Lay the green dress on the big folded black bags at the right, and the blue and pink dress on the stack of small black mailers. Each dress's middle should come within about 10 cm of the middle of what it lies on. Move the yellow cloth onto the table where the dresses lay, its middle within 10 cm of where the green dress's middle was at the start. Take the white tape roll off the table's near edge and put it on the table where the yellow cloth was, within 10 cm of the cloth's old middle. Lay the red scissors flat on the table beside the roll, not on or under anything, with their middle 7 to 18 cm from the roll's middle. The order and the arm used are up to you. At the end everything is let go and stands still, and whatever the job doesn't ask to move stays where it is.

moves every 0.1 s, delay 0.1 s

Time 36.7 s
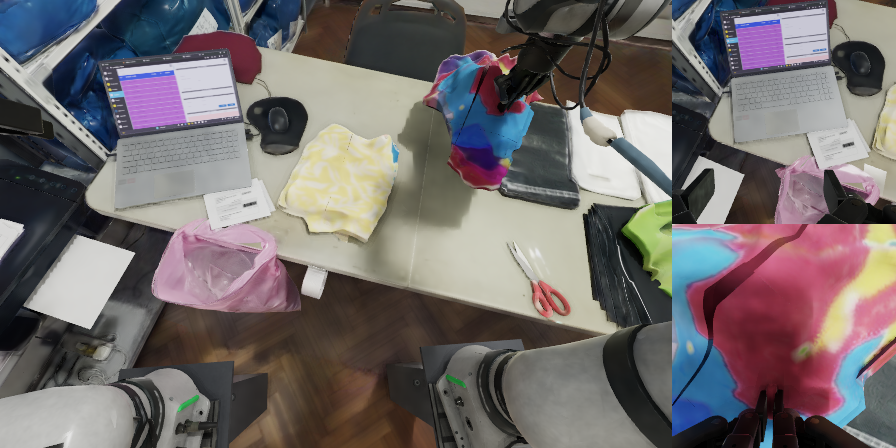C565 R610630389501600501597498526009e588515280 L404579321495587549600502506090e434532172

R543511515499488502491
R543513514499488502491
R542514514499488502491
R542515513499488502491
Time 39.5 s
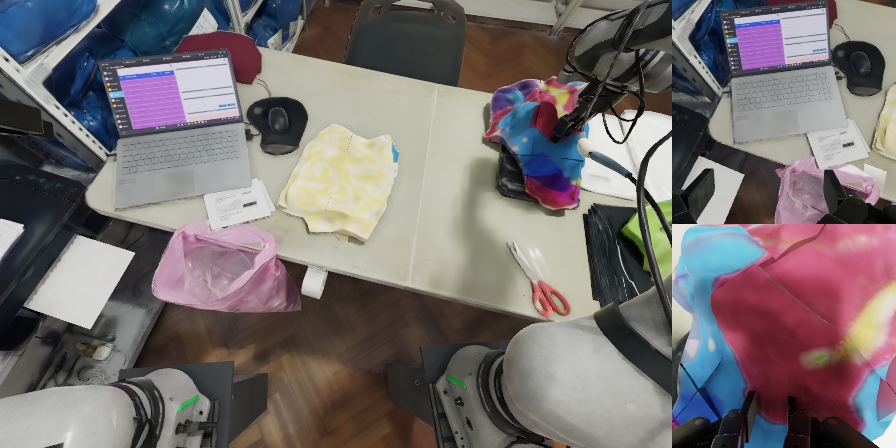C565 R663658391501600498590500544034e609536300 L404579321495587549600502506090e434532172

R497512504502498502510
R498509504
R497505502
R498501501
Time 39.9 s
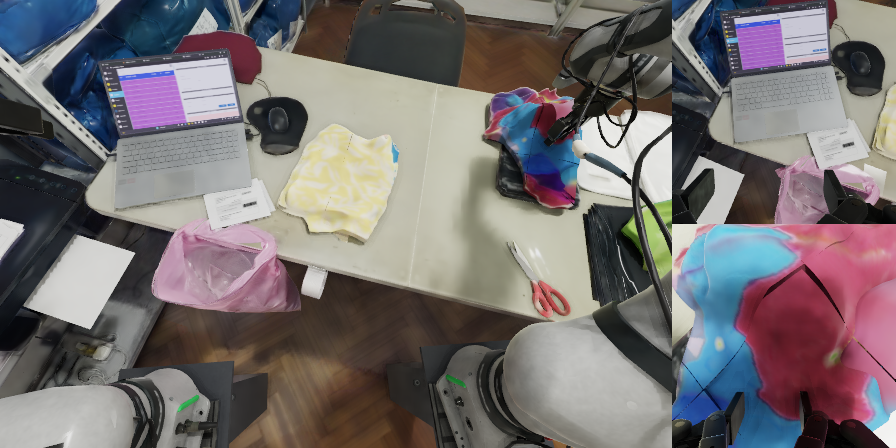C565 R663662392500600499589500546050e610537301 L404579321495587549600502506090e434532172

R500497501
R501495501
R501496500
R501497499
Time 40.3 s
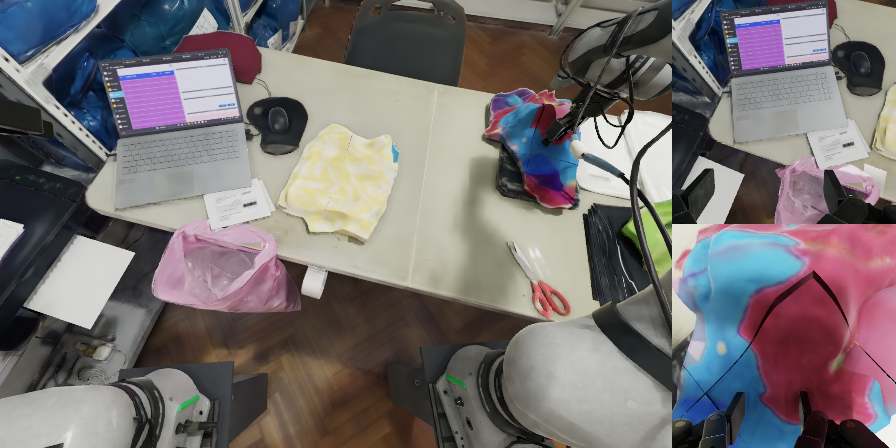C565 R662662393500600500589500546050e610538302 L404579321495587549600502506090e434532172

R501498498
R500498497
R500498497
R499498498
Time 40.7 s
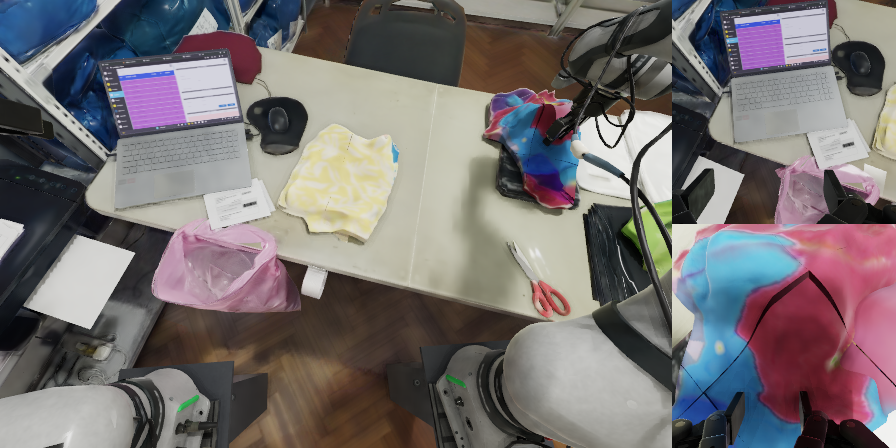C565 R663662393500600500589500546050e610538302 L404579321495587549600502506090e434532172

R499498498
R499498498
R499498498
R499498498
R499499498
R499499497
R499500497
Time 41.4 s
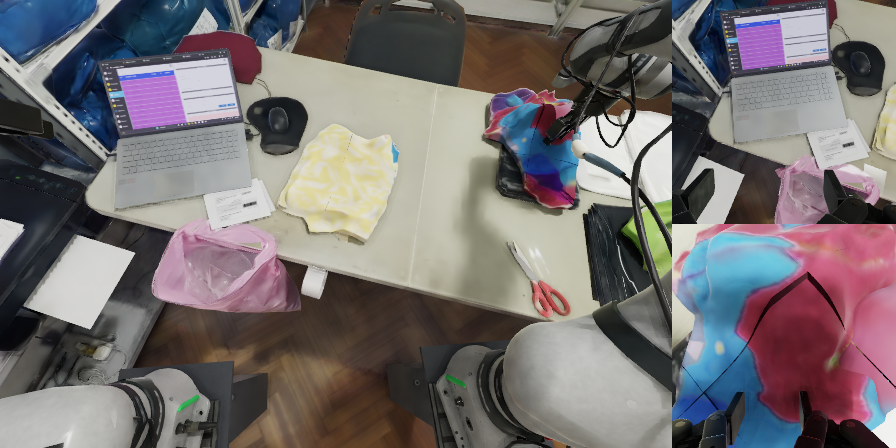C565 R663662393500600500589500546050e610538301 L404579321495587549600502506090e434532172

R499500497
R499500497
R499500497
R499500498
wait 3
